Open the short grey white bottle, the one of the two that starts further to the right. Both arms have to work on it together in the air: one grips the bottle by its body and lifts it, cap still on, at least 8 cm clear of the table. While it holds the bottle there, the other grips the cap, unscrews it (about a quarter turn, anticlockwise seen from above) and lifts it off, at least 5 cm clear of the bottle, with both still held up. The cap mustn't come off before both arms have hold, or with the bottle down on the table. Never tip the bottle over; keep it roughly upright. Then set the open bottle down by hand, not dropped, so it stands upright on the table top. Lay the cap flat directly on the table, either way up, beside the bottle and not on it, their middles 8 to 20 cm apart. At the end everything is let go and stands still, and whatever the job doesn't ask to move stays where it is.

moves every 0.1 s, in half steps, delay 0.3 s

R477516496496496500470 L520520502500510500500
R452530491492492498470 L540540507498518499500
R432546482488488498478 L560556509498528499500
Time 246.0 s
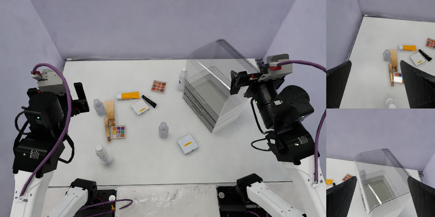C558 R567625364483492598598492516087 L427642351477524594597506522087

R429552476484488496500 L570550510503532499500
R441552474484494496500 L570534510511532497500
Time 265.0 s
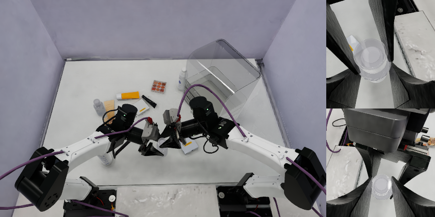C558 R501687328408531476477506597031 L509703329594528479479499402045

R511462497505490503490
R511452497504494500490
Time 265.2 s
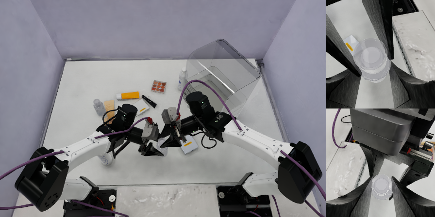C558 R501687327410530469469505595031 L509703329594528479479499402045

R521436503503504499490
R532428509503514499490
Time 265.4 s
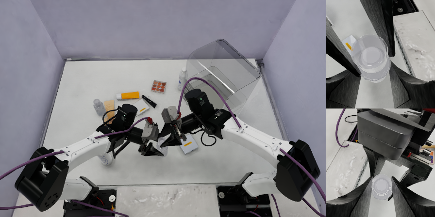C558 R501683327410530467466504594031 L509703329594528479479499402045

R550436510498524495490 L496502500
R560436511493528492490 L495504502495498502490
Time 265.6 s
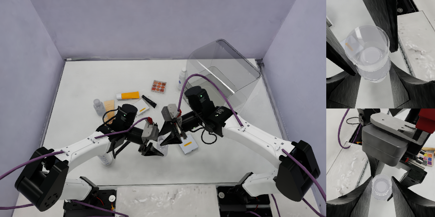C558 R500678328410528467465501594031 L510702329594527479478500403045

R552460513494526490490 L494504499495498502490
R540488514492522486490 L495504497
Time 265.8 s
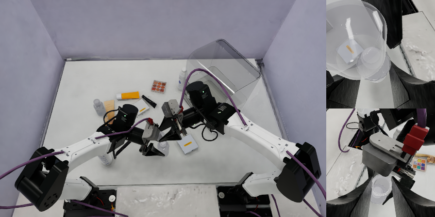C558 R501672328409527468466499594031 L510702329594527478477501403045

R529518510490516485490 L496504495
R525528509491514483490 L497504498
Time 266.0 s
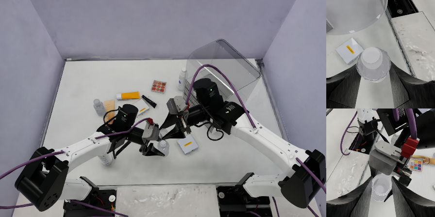C558 R503665328407525472471497596031 L510702329594527478477501403045

R522526510492514486490 L497504498
R521524512494514487490 L497504498
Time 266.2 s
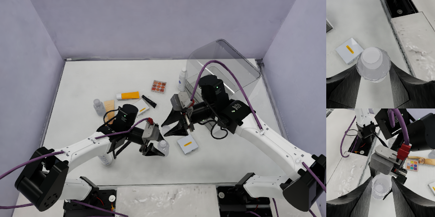C558 R504664328407525473472498596031 L510702329594527478478500403045

R519520511495512488490 L497504498
R516516504496508491490 L497504498
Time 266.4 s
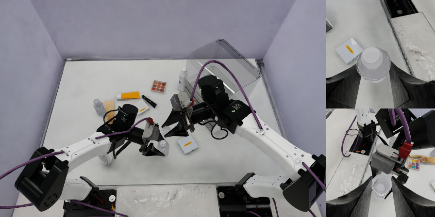C558 R505665329407526474473500596031 L510702328594527478478500403045

R512510500498504495490 L497504498
R506506497 L498504496
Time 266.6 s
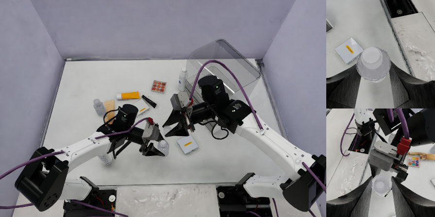C558 R506666330407528477476501597031 L510702328594527478478500403045

L498502496
hold
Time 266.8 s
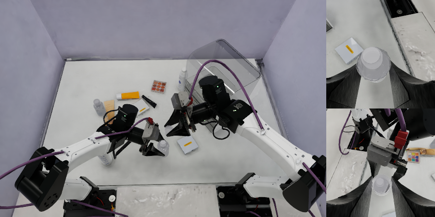C558 R507667330407530478478503598031 L510702328594527479478500402045

R498506499
R498506499
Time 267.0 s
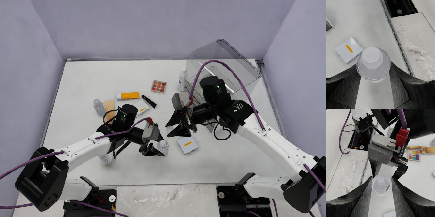C558 R507666330407530479478503598031 L510702328594527478478499402045

R498506499
R497504501
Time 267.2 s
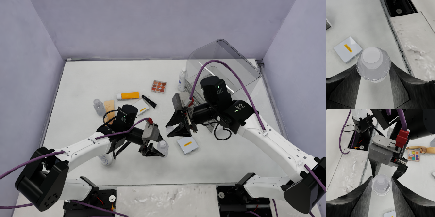C558 R507666330407530479478503598031 L509703328594527478478499403045

hold
hold
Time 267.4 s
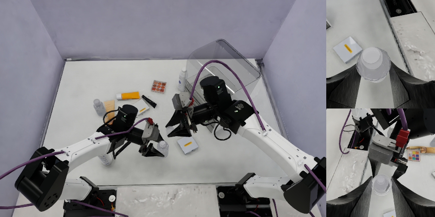C558 R507667329407531478478503598031 L509703328594527478478498403045

hold
R499518497500508500490 L501502519
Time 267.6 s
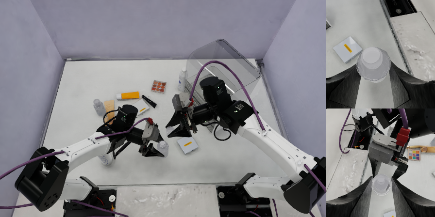C558 R507667329407531478478503598031 L509703328594527478478498403045

R504538493500518500490 L501508535502498501490
R492562491500530500490 L502512554
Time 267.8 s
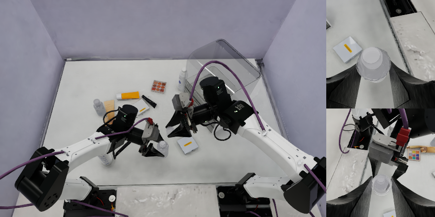C558 R507667329407531478478503598031 L509703328594527478478498403045

R475564491502538501490 L505516567503498502490
R463548500504538505490 L510508568507498499490
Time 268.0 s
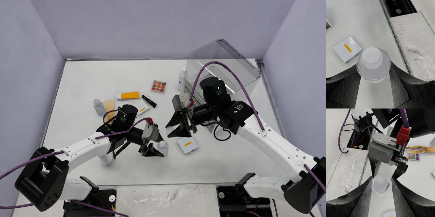C558 R508673329407532482482503598031 L508704329594527479479497402045

R461548512506546506490 L511506566510500499490
R462550522505554507490 L511506566510500499490
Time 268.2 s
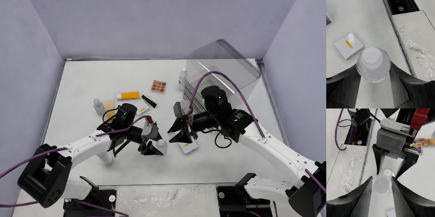C558 R508680325407534487487504599031 L508706334594529480481495402045

R467536522505550507490 L510504559508502498490
R470538524506546510490 L508510562508500498490
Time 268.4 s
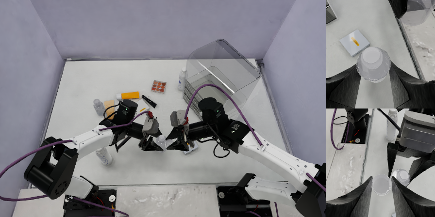C558 R505686324407536494495503600031 L508707338594529481482495402045

R469536531506546513490 L508514560508500498490
R475524527505536512490 L510510547508500498490
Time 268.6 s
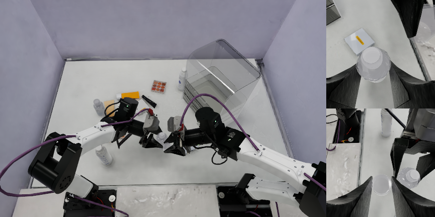C558 R504692323407538500502503600031 L508708341594529482483496402045

R476532523503526511490 L511512550508500498490
R476532526502518513490 L512512553510500499490
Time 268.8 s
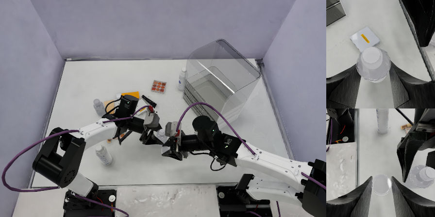C558 R503696324407537509510501600031 L508709345594530483483496401045

R477544519502514513490 L511516561511498497490
R479554509501508510490 L510522563512498500490
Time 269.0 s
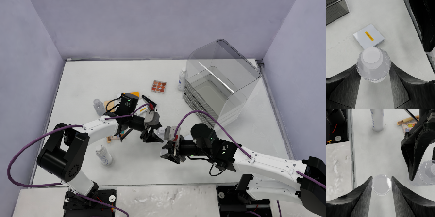C558 R502700324408537514515501599031 L508711347594530483484495401045

R478542506503506511490 L508526555510498499490
R474530509506506515490 L512524553513498498490
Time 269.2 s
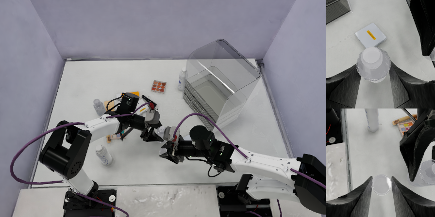C558 R502708325409538517518501598031 L508713351594531485485495401045

R476524509505506516490 L512524548514500496490
R479524509505506516490 L511526545514500496490
